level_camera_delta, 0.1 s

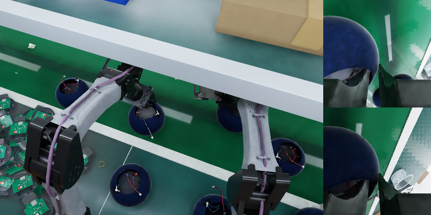R 272 665 443, 5 88 48, 11 -48 87, 14. L -38 682 438, 24 90 37, 47 -44 77, 13. Camera 809, 0 85 52, 100 0 0

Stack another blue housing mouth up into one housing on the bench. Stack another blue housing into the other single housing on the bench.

R500488501503500500486 L503471506507500496487
